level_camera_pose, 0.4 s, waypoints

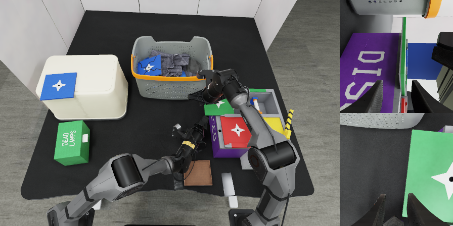R 156 677 444, -9 96 27, 99 7 11, 23. L 160 733 383, 50 10 86, 8 -99 7, 30. Camera 857, 2 87 50, 100 -2 0
R539669361491596527599507511023 L540683346550510586508401507030

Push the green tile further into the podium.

R534676363500595531600500500022 L509679350536518592546411499031
